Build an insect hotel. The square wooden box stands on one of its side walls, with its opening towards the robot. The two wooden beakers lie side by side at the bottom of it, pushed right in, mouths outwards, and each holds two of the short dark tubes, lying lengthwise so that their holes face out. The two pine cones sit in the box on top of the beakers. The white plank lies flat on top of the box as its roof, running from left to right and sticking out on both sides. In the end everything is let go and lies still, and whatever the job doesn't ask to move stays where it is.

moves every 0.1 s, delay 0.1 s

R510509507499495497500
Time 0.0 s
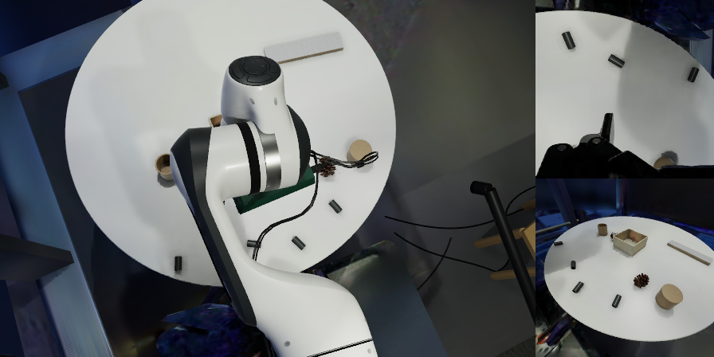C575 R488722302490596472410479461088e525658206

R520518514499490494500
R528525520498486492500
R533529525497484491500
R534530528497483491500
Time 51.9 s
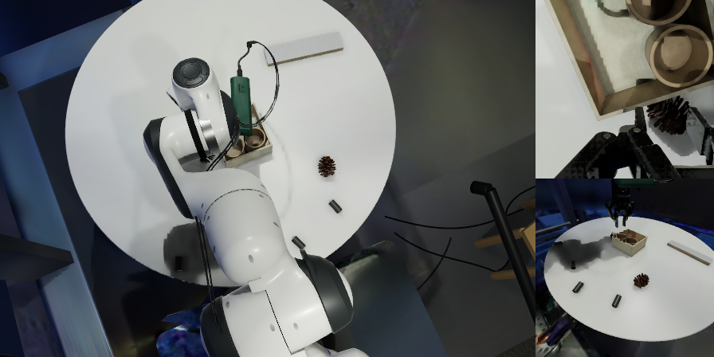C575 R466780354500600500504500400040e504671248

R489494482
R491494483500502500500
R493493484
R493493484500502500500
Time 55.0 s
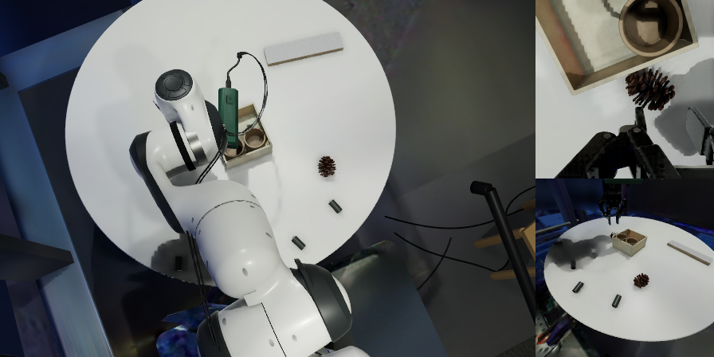C575 R460779348500600500499500400040e503669244

hold
hold
hold
R501509500499493500532
R502518502499485500532
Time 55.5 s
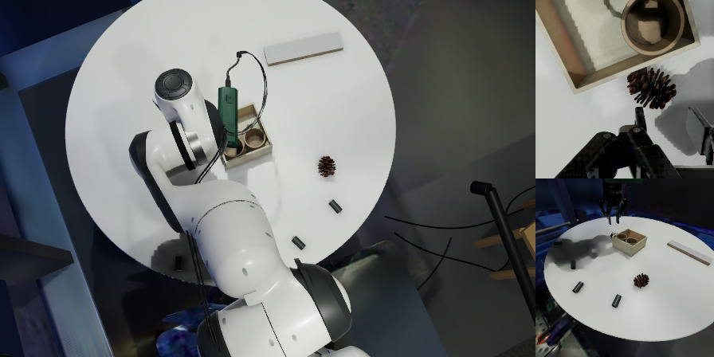C575 R460778348500600501500501400041e503669245

R502525503499482500531
R502530504500482501519
R501528504500487501507
R501525502500492501500
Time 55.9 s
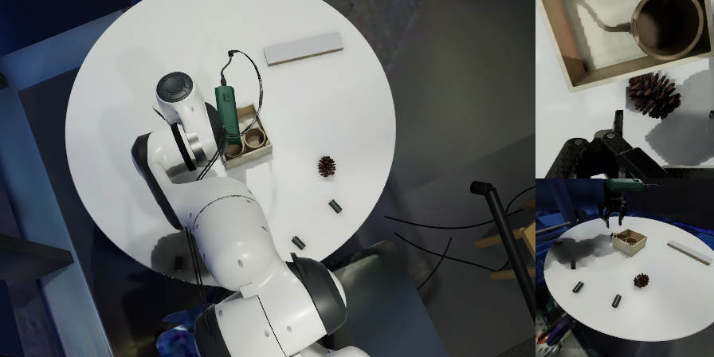C575 R460785349501600500514499401072e501671247

R501522500500495502500
R501519500501496502500
R501517499501497502500
R501515498500497502500
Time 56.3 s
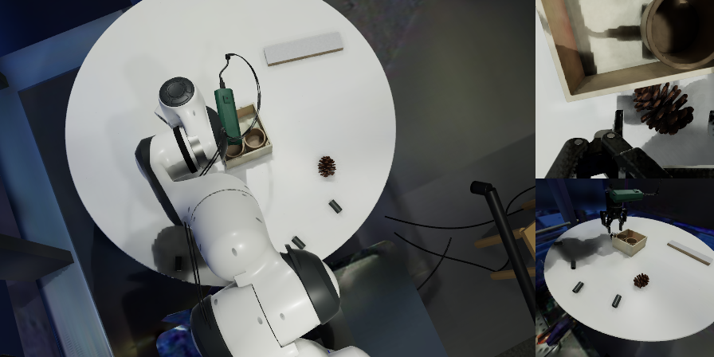C575 R460791350502600500517499401072e500674250

R501513497500498502500
R501509497500498502500
R501508497500498503500
R501509497500498503500
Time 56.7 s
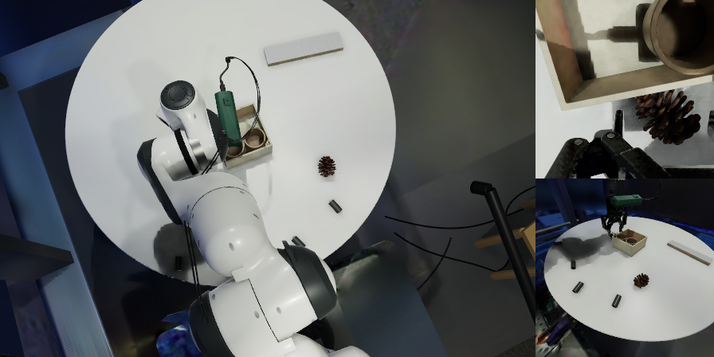C575 R460795350502600500517499402072e499675252

R501510497500498503500
R500510496500498503500
R500508496500498503500
R500505496500498503500
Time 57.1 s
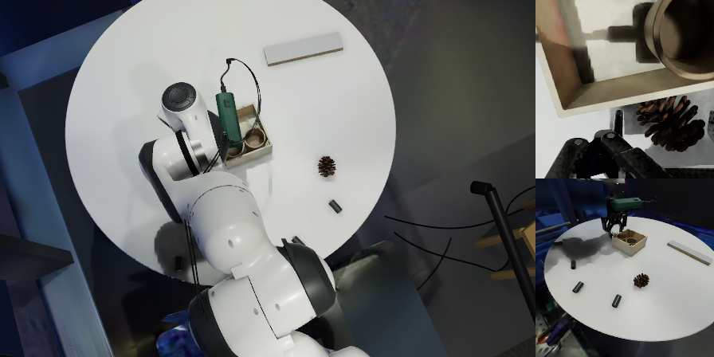C575 R460797350502600500517499402072e499676252

R500503496500498503500
R500501496500498503500
R500501496500498503500
R501500496
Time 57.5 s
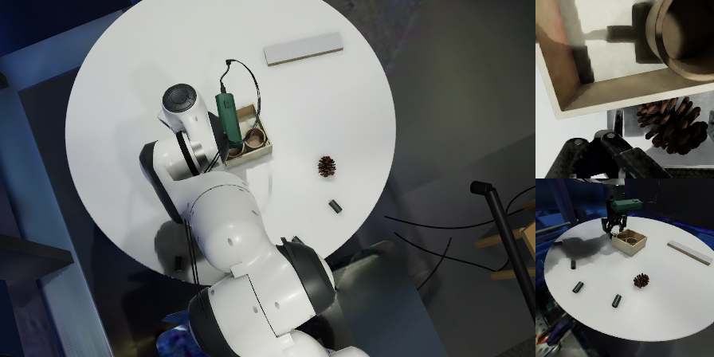C575 R460798350502600500518500402072e499676253

R501499496
R500497496
R499496496
R498496496
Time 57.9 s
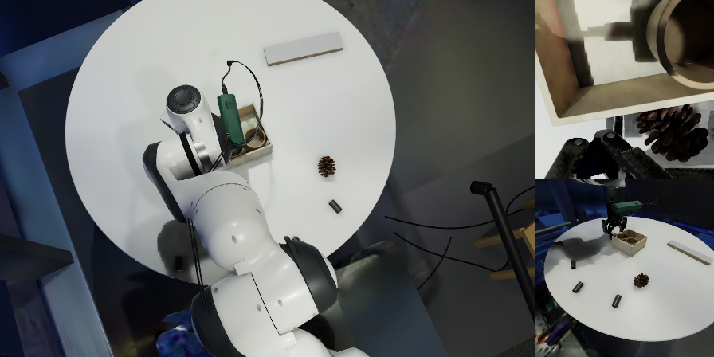C575 R461799350501600500519500402072e500676253

R498496497
R499497498
hold
hold
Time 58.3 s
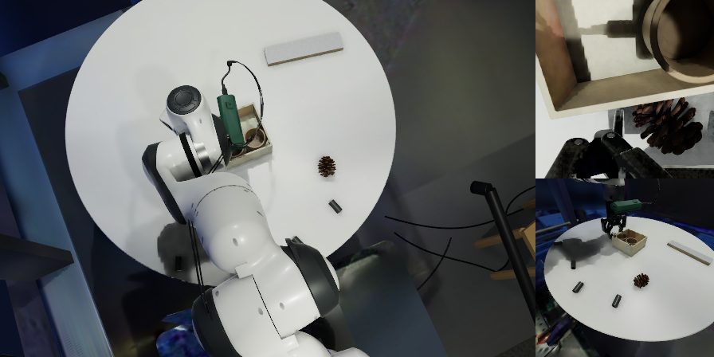C575 R460798349500600500519500402072e500675252

hold
hold
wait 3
R500501501500500499460
R500501501500500499460
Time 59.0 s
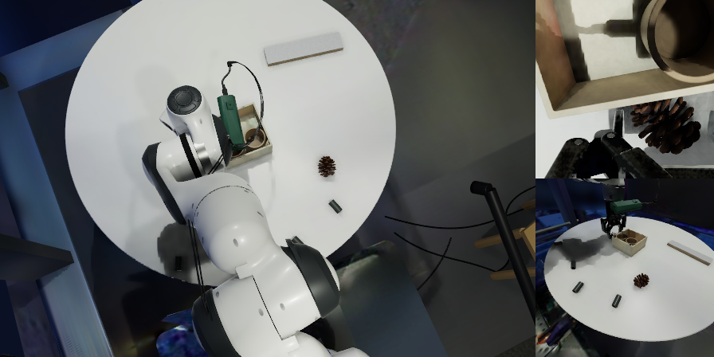C575 R460798349500600500519500402072e500675252

R500501501500500499460
R500501501500500499460
R500501501500500499460
R500501501500500499460
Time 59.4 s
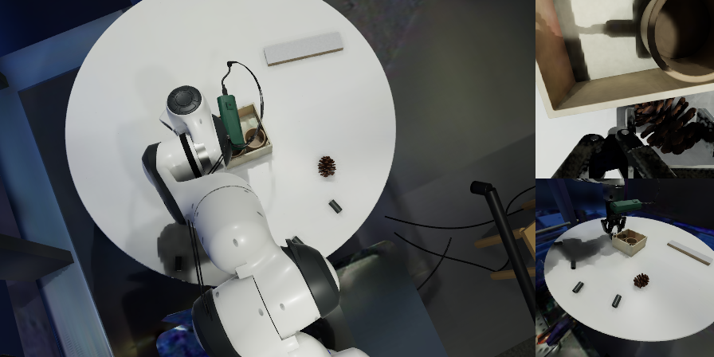C575 R460798349500600500519500402055e500675252

R501501501500500499460
R501501501
R501501501
R501501501
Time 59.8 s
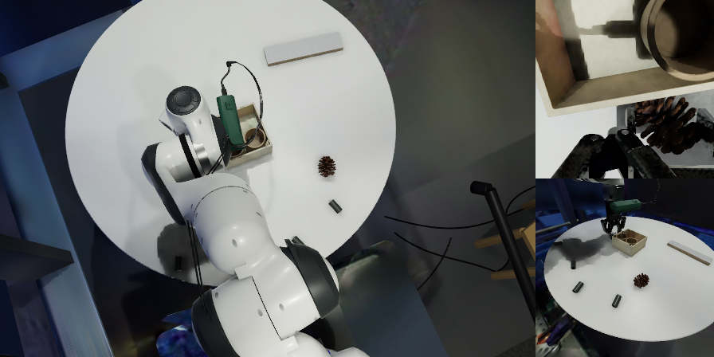C575 R460798348500600500519500402055e500675252

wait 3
R501479501
R501457501
R503448504497507502490
R506445504495514503490
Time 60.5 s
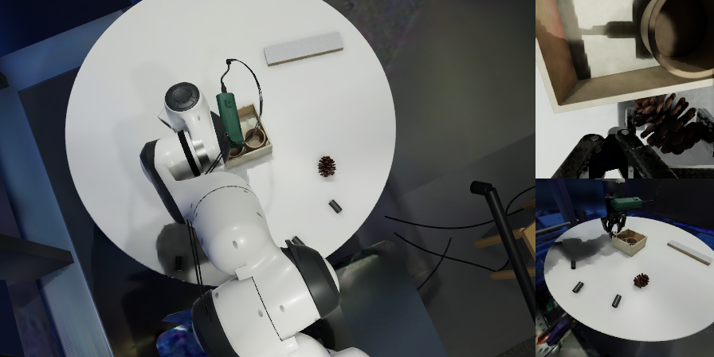C575 R460794349500600498519498402055e500674252

R508457504493520505490
R508472504491523507490
R507485505490525508490
R507491506490525508490
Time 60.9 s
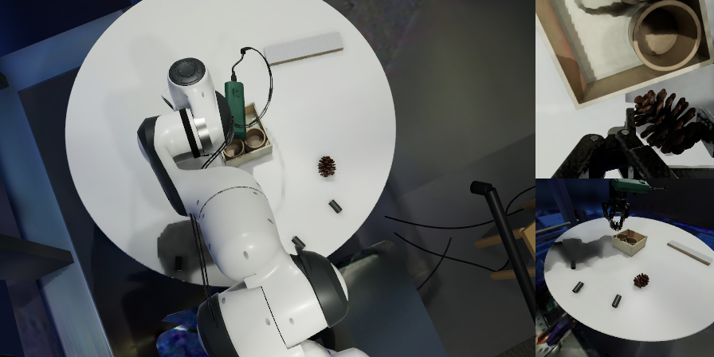C575 R463782350497600492502492400055e503673250

R505493509490525508490
R504494511489525508490
R503494511489526508490
R503493512489526508490
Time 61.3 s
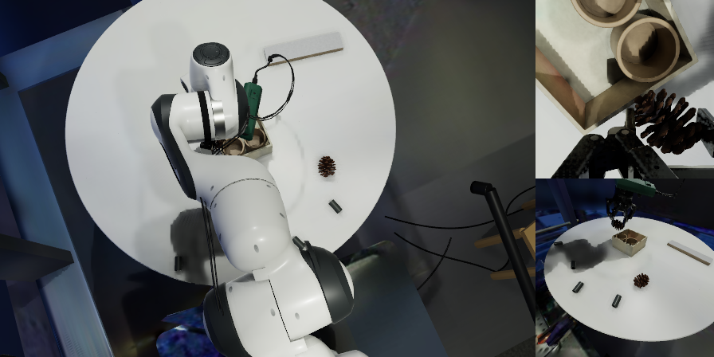C575 R466780351488598483479481404055e505674253

R503493513490526508490
R503492512490525508490
R504491512489525507490
R504491512489526507490
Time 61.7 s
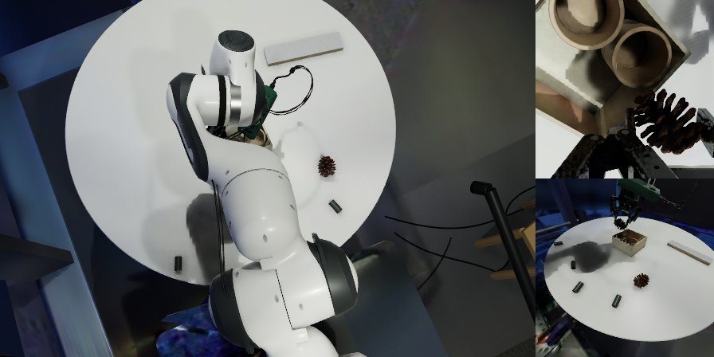C575 R469778353477595478458470414055e507676256

R504491513489526508490
R504491513490526508490
R505491512489526508490
R505490512489526508490
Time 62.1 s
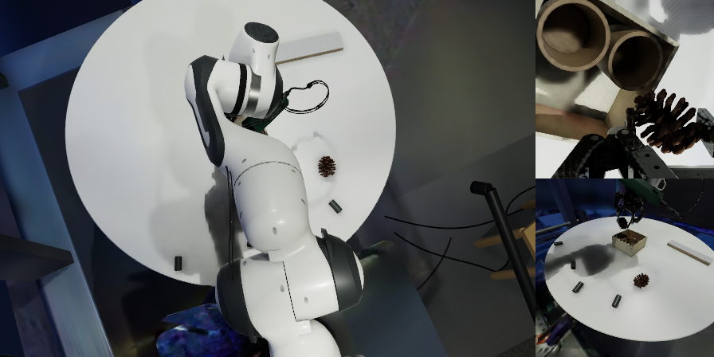C575 R471776355466591475441459431055e509677259

R505490512490524507490
R504491512491522507490
R503492510492519506490
R502493510492519506490
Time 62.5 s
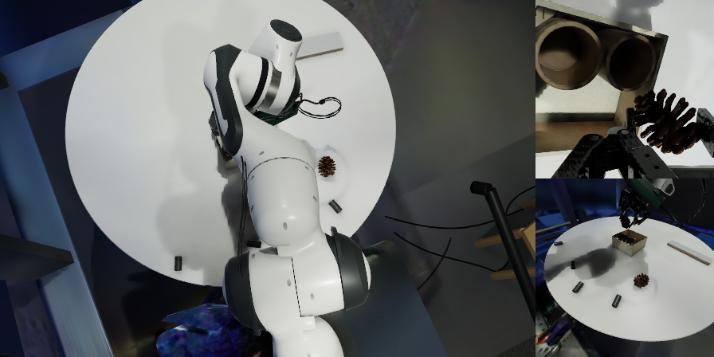C575 R473774357456586475430450449055e511678261

R503492510492519506490
R503492510493518506490
R502494508495513505490
R501495506497508504490
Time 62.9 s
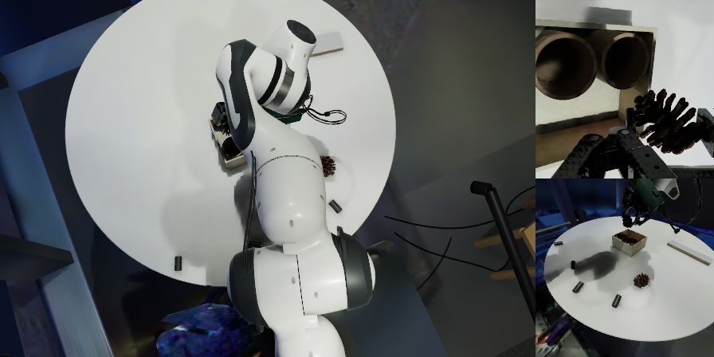C575 R474773359449583477425444464055e513678261

R499497504498505503490
R498497503499504503490
R497497503499504503490
R498497503499504503490
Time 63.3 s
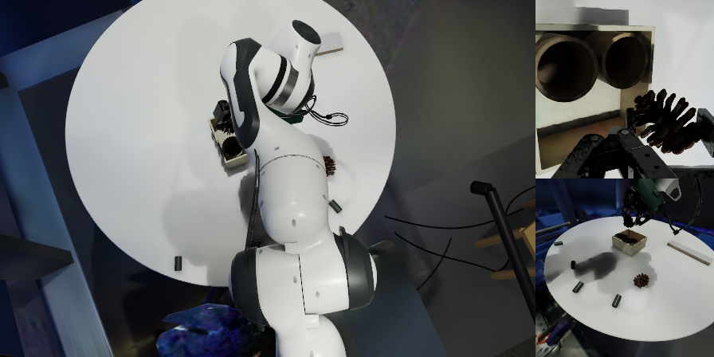C575 R475773359448582477425443467055e514678261

R499498503499503502490
R500499502
hold
hold
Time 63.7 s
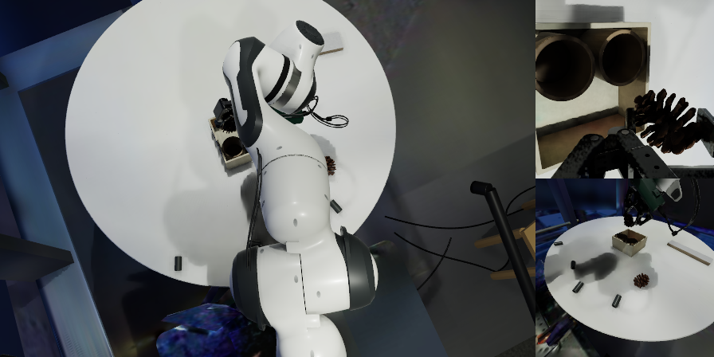C575 R475772360446581478425441470055e514678261

R498500500
hold
hold
hold
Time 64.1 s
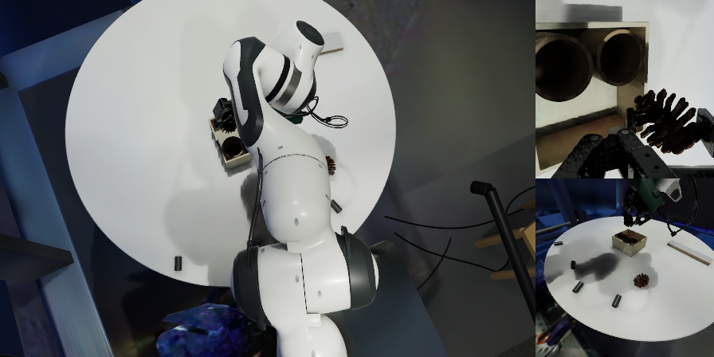C575 R474772360445581478425441470055e514679262

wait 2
R498508505
R496516508
R494523512
R493527514
R495527513
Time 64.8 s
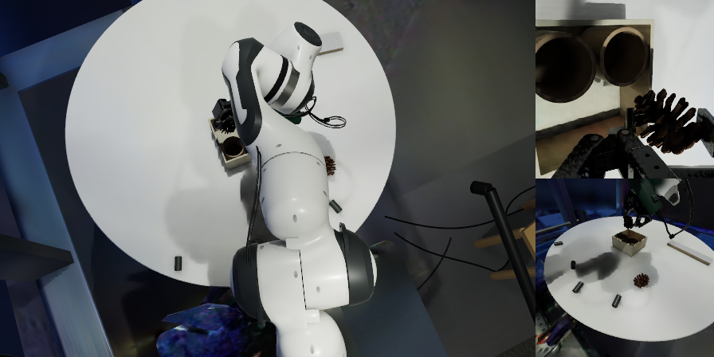C575 R473776361445581477425441471055e514680263

R497524510
R498520507
R499518505
R500511504503498501490
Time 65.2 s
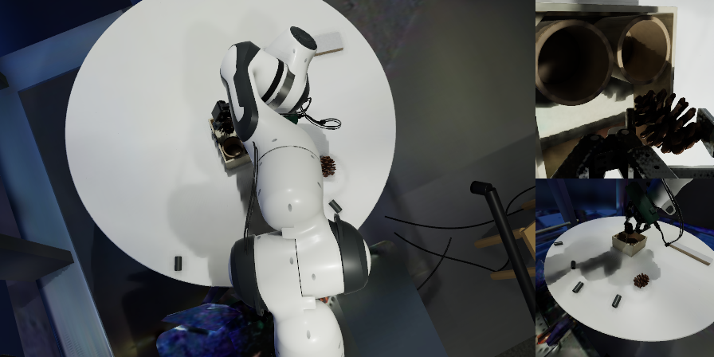C575 R472783362446581477424441472055e513684267

R500510504503498501490
R500510504503498501490
R500510503503498501490
R500508503503498501490
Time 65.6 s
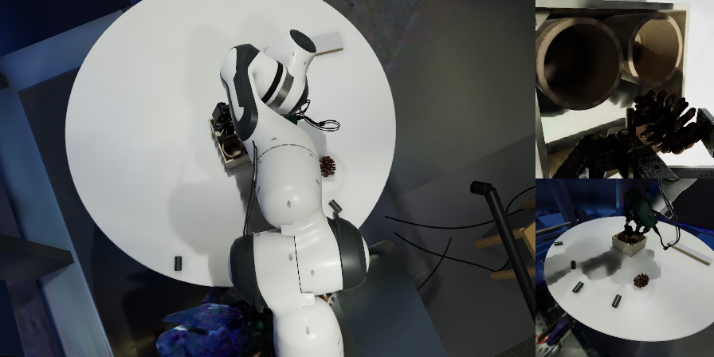C575 R472786363446581477424441472055e513685268

R500509503503498501490
R500509503503498501490
R500510503503498501490
R500510502503498501490
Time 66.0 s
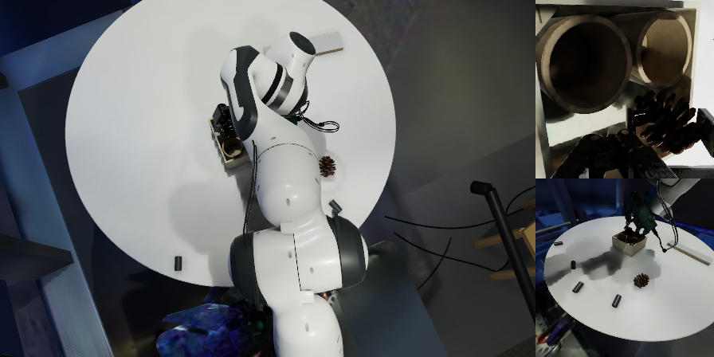C575 R472789363446581477424441472055e512686269

R500508502503498501490
R500505502503498501490
R500503502503498501490
R500501502503498501490
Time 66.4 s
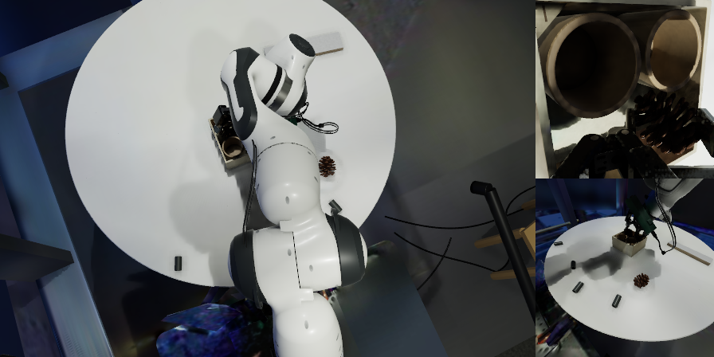C575 R472791363446581477424441472055e512687270

hold
hold
hold
hold
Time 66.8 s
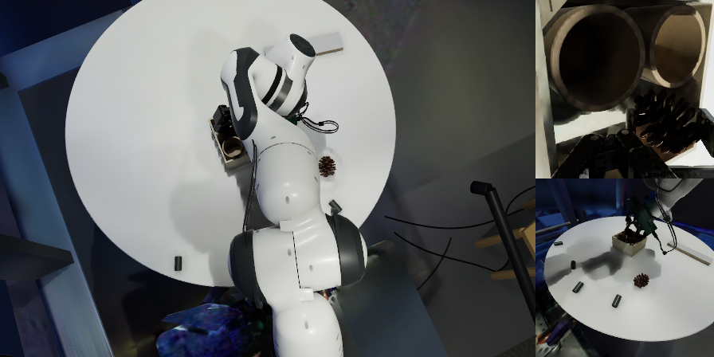C575 R472791364445581478425441469055e512687270

hold
hold
hold
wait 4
R500499499500500500519
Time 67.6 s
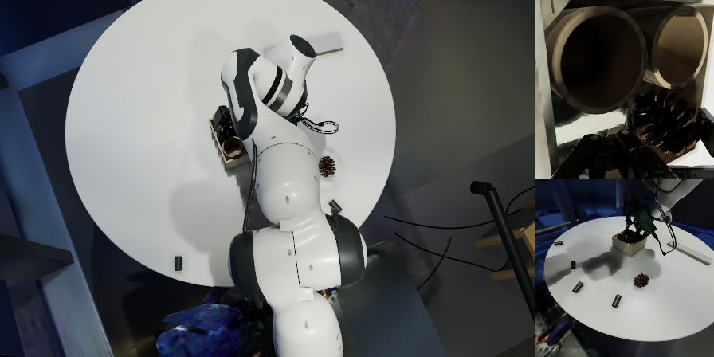C575 R472791363445581478425441469055e512687270

R500499499500500500519
R500499499500500500519
R500499500500500500514
hold
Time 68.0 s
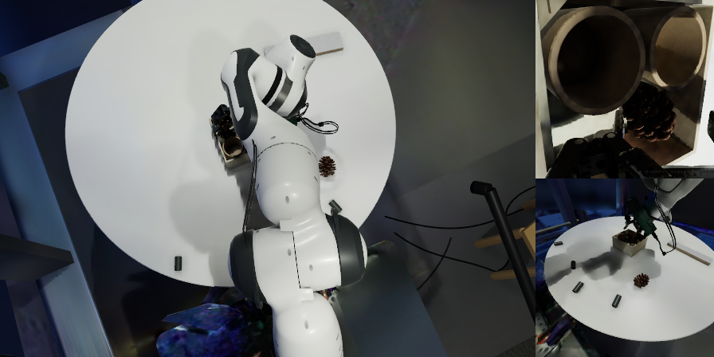C575 R472791363445581478425441469073e512687270

hold
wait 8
R501476499
R502452499
R516450493503493497500
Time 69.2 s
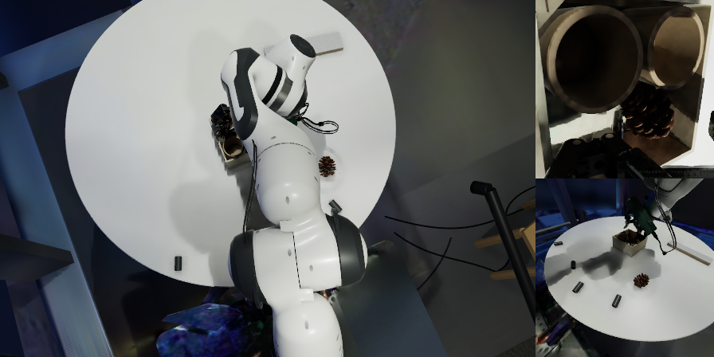C575 R472789364445581478426441469074e513686269

R531457487506486494500
R532476486505487493500
R538492482506483492500
R542504478506481492500
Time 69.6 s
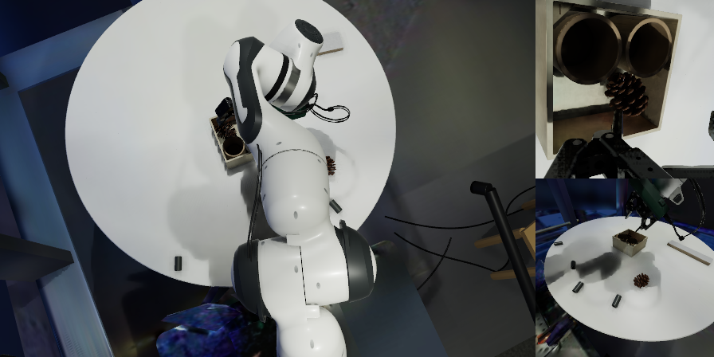C575 R478776363449583479428445458074e514681264

R535507480505483493500
R538505479506482492500
R542502479507480491500
R535500482506484492500
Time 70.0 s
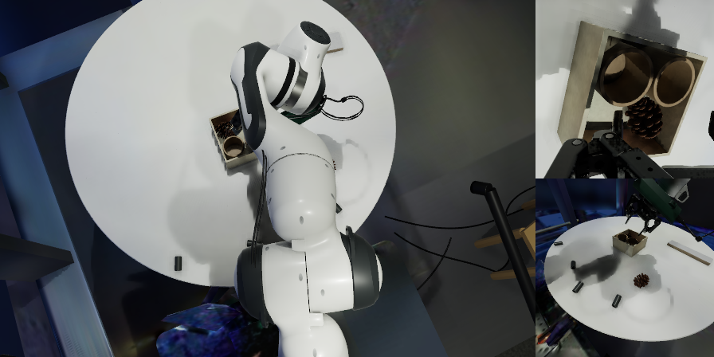C575 R488778359457587477434452442074e516678261

R537499482508483492500
R541500481509481492500
R535500483507484492500
R538500481508483492500
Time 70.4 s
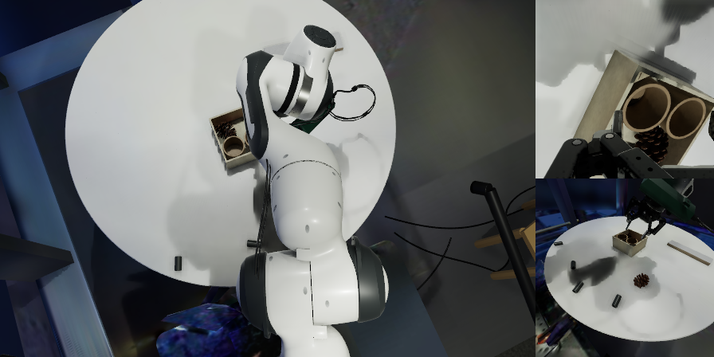C575 R498778355467592477443461428074e517675257

R542500481509481491500
R535500484507485493500
R538499482508483492500
R542499481509481492500
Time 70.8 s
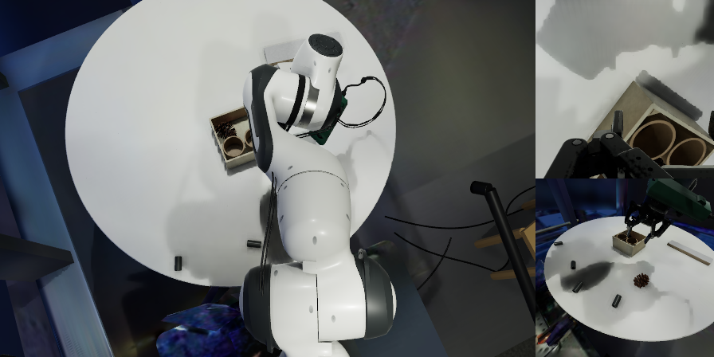C575 R508778351475595480454470417074e518671252

R535499484508484493500
R538498481508483492500
R541497480509481492500
R534497484507484493500
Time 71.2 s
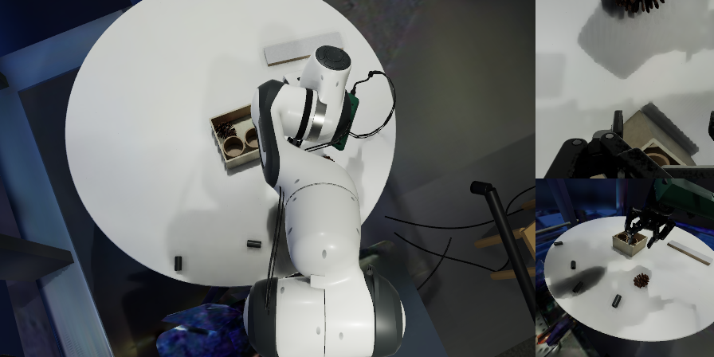C575 R516779348482597484465479409074e520668248

R535497483508484493500
R534497484507484493500
R534497485508484492500
R525497487505488494500
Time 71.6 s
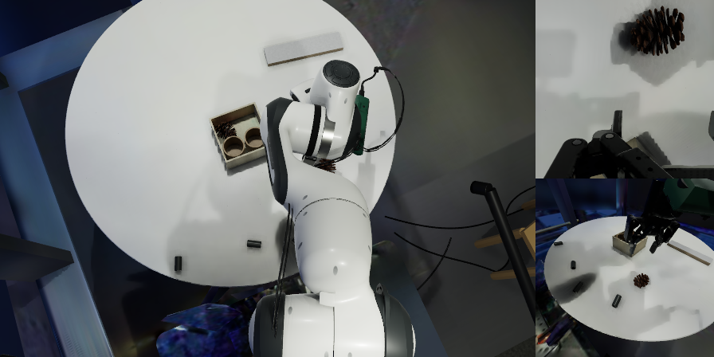C575 R527779344490599491481489402074e522665241

R522496489505490495500
R520496491504491495500
R520496492504491495500
R519496492504492495500
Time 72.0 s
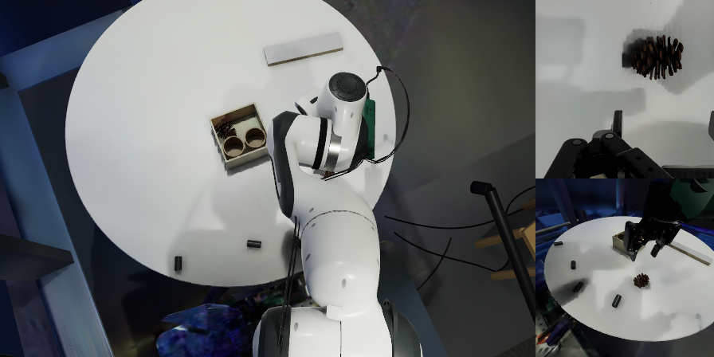C575 R533779341494600495491494401074e523663237

R517496493503493495500
R516496494503494495500
R515496494503494496500
R515496495503494496500
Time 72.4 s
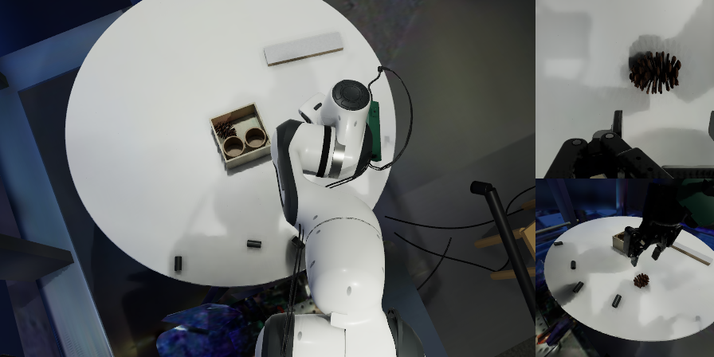C575 R536779340496600498496497400074e524662234

R514495495502495496500
R511495496501496496500
R508495497501497497500
R506495498501498497500
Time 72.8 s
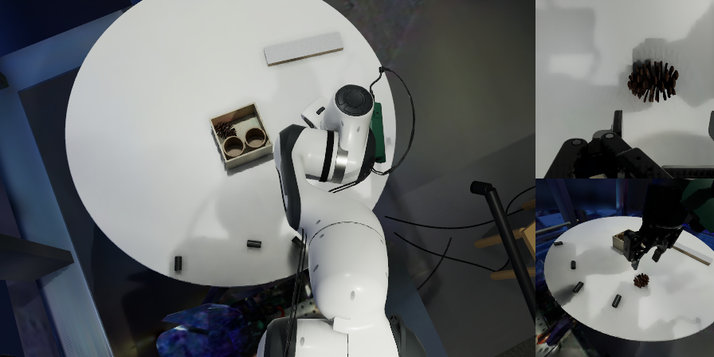C575 R538780339498600499500499400074e524661233

R506495499501498497500
R506495499501498497500
R505496499
R503497499
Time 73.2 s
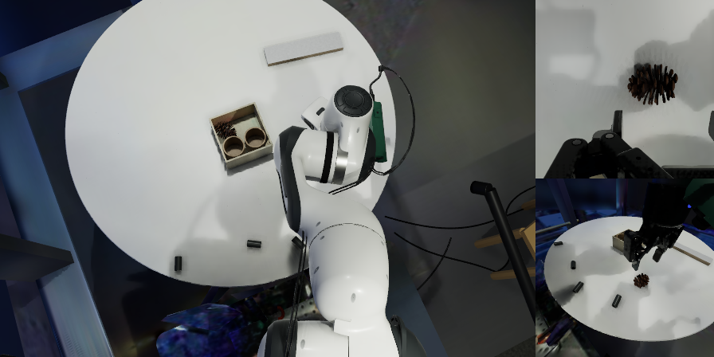C575 R539779339499600500502500400074e525661232

R502499499
hold
hold
hold
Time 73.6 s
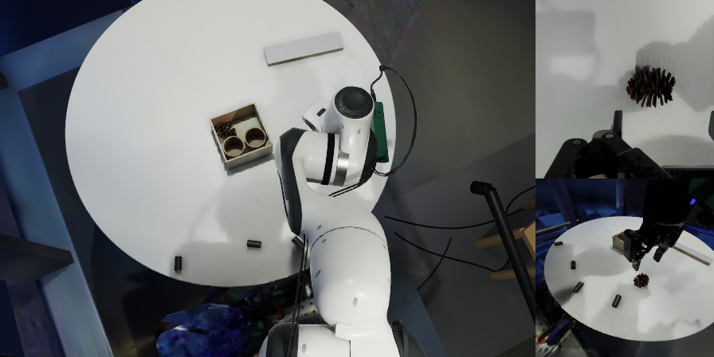C575 R540778338500600500502500400074e525661231

hold
R501510502500499500500
R503520503500498500500
R503530503499497500500
R504537504499497500500
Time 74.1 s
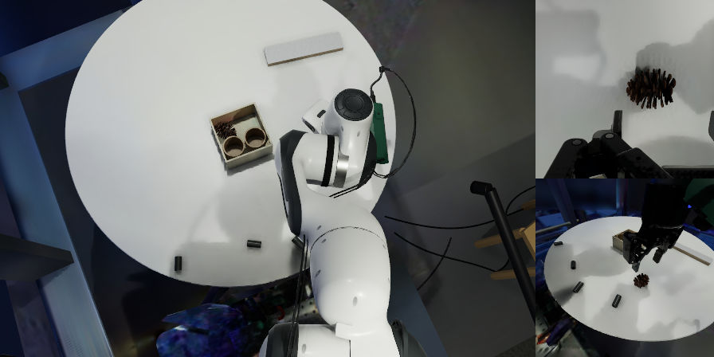C575 R540780338500600501503501400074e525661232

R503531506
R502530507
R501527507
R500525506
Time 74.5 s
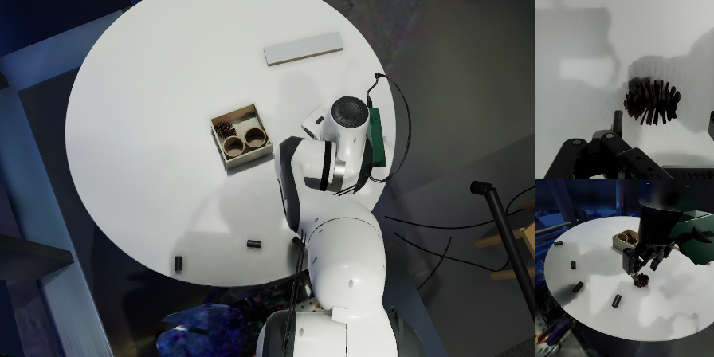C575 R541788338502600500505500400074e524662235

R499520505
R498519505
R497517505499500503500
R497517505500500503500
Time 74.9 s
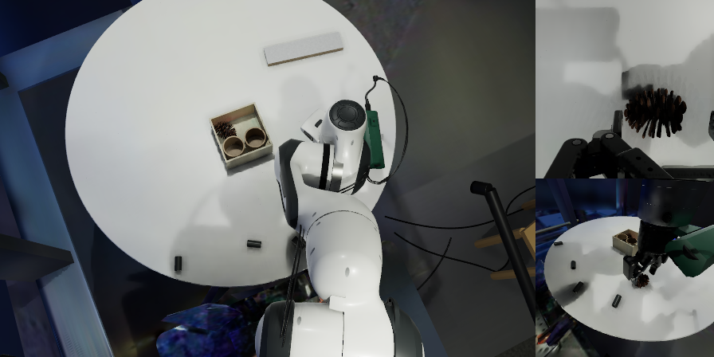C575 R542792338503600500505500400074e524663238

R497517505500500503500
R497518505500500503500
R496518505499500503500
R496516505499501504500
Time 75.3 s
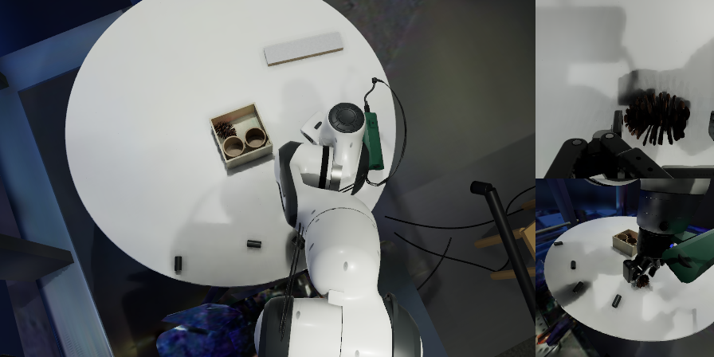C575 R542795338503600500506500400074e524664240

R496513506499501504500
R496510506500501503500
R496508506500500503500
R496507506500500503500
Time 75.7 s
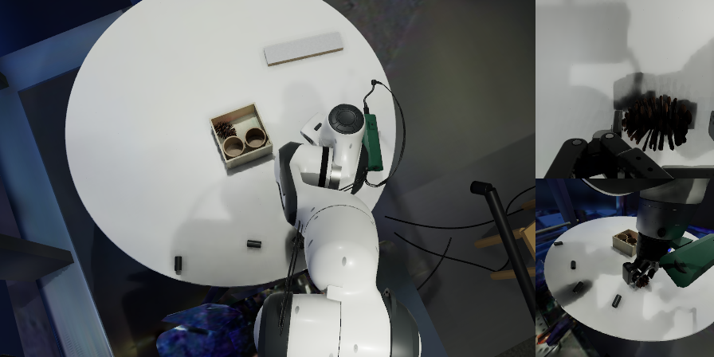C575 R542796338503600500506500400074e523665241

R496507505500501503500
R497507505
R499505505
R500503505
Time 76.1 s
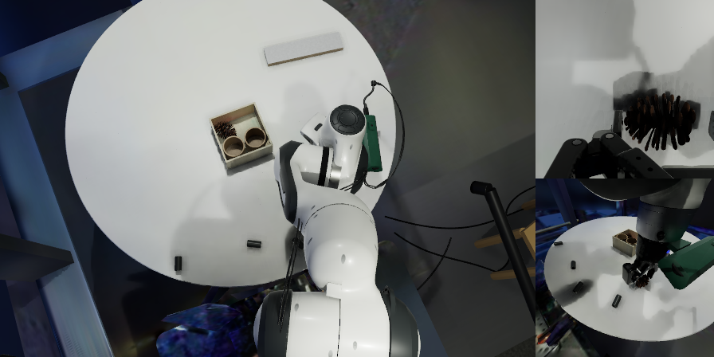C575 R541798338501600500505500400074e523665242

R500501504
R500499503
hold
hold
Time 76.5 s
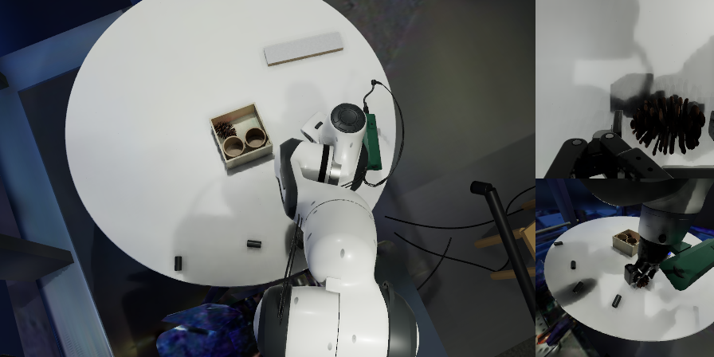C575 R541799339500600500505500400074e523666244

R500499498
R500499498
R500499498
R500499498
R500499498
R500499498
R500499498
R500499498499500500460
R500499498499500500460
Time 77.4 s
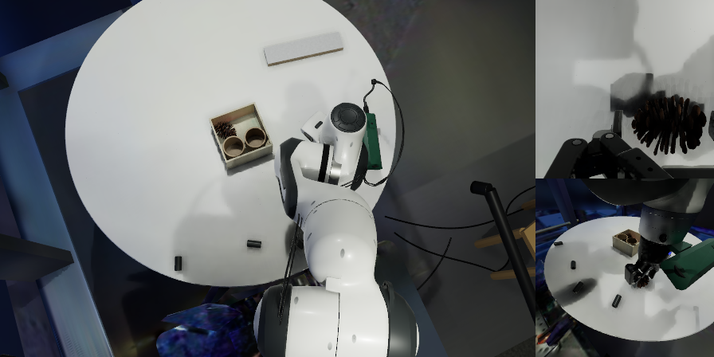C575 R541799339500600500505500400074e523666244

R500499499500500500460
R500498500500500500460
R500499500500499500460
R500499500500499500460
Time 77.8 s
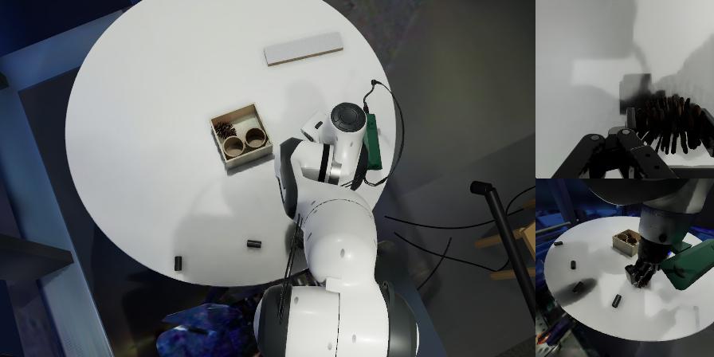C575 R541799339500600500505500400054e523666244

R500499500500500500460
hold
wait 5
R499475500
R498452500
